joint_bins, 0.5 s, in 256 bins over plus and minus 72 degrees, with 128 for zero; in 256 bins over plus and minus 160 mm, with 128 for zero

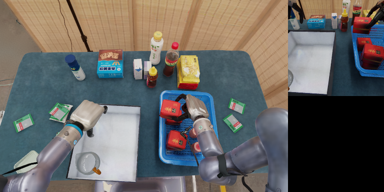R joints 84 -64 -12 -129 4 81 11, 419 -195 178, 26 73 -63, 94 -34 0, 69, tips -23 80 127, -36 137 136, -34 80 85, -48 80 71, -62 79 58. L joints -80 -50 -7 -127 6 47 53, 391 121 200, -7 -6 -100, 86 -51 -3, 87, tips -5 73 137, 7 147 142, 19 78 94, 34 77 79, 51 79 68. Camera 199 -22 831, 41 -7 -91, -12 -99 2

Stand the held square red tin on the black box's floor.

142 119 141 132 147 131 121 58 128 128 128 128 128 128 128 128 128 128 128 128 128 128 128 90 114 129 145 77 140 137 214 128 128 128 128 128 128 128 128 128 128 128 128 128 128 128
